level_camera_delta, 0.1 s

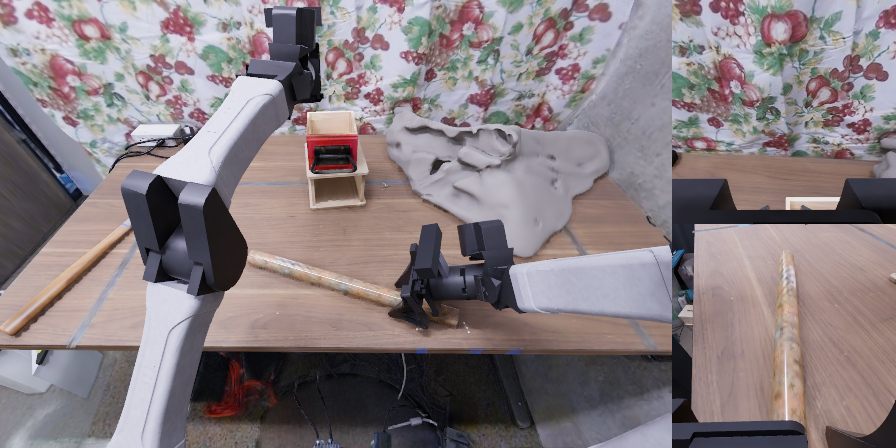R 116 530 297, -81 52 27, 32 -1 95, 64. L -73 274 649, -5 26 97, 100 0 5, 27. Camera 545, -1 73 69, 100 1 0

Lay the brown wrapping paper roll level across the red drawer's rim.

R501499501500501500499 L500511501497500501499
